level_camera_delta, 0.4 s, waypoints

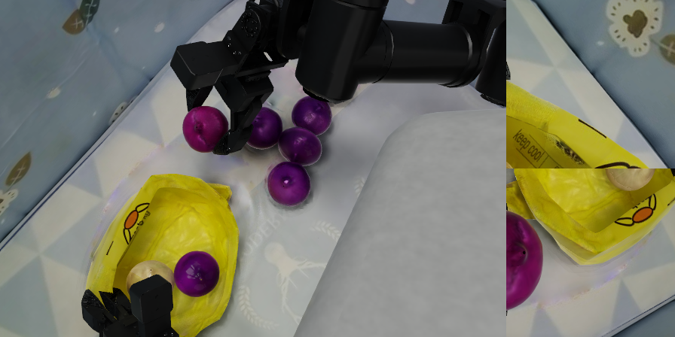R -82 719 272, -46 85 -26, -53 -3 85, 72. L -264 794 16, -67 56 49, 74 55 38, 6. Camera 871, 0 96 28, 100 0 0

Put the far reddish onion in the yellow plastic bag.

R475499380505457499475 L500500500500500500494
